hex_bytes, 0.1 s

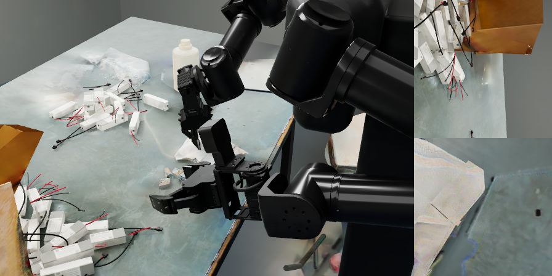R -16 707 1223, 15 97 21, 99 -16 1, 9. L -86 554 794, -83 28 48, 50 1 86, 107. Camera 753, 0 49 87, 100 0 0

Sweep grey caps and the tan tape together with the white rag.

85F84981E7FA80380AFFF800800800800800800000
